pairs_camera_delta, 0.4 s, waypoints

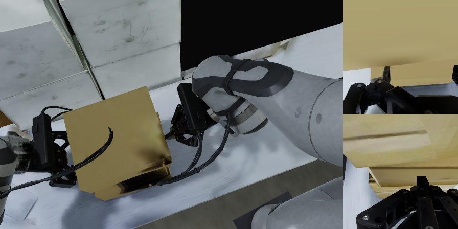R -7 63 851, -67 47 57, -26 -87 41, 0. L -239 127 836, 67 16 72, 24 88 -42, 88. Camera 951, 0 -43 -90

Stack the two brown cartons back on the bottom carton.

R: position x=+16 y=-6 z=-6 rotation rx=-0.3 ry=-1.1 rz=+0.1 | L: position x=-14 y=+0 z=-7 rotation rx=+0.4 ry=+1.2 rz=-0.1 grip=-1
